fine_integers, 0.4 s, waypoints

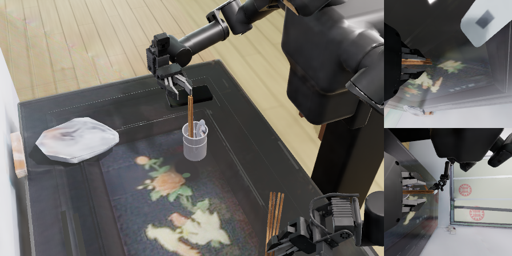R 342 -177 223, -13 99 0, 99 13 0, 41. L 255 314 32, 58 -28 -76, 65 -39 65, 23. Camera 666 810 1033, -25 -69 -68, -94 34 0
34234,-17731,22281,-11141,-12671,-11106,4063,25542,31392,3217,21652,12614,5150,2340

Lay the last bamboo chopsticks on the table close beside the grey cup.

34233,-17733,22279,-11123,-12682,-11105,4007,24685,31935,7265,21707,12619,5198,2392
